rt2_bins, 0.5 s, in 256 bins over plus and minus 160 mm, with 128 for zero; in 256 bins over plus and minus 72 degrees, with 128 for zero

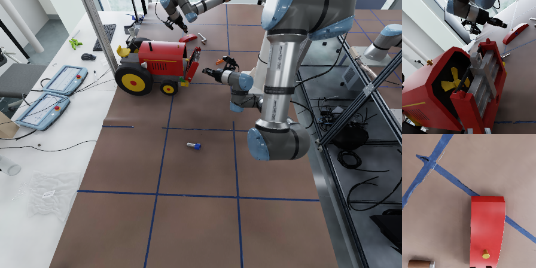R 560 -519 94, -37 -32 -87, 64 -76 0, 15. L 386 140 222, 66 -67 -34, -67 -33 -67, 16. Camera 375 1114 1009, 2 -56 -83, -100 -3 0

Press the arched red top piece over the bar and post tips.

0 127 128 126 128 127 128 214 128 128 128 128 128 128 208
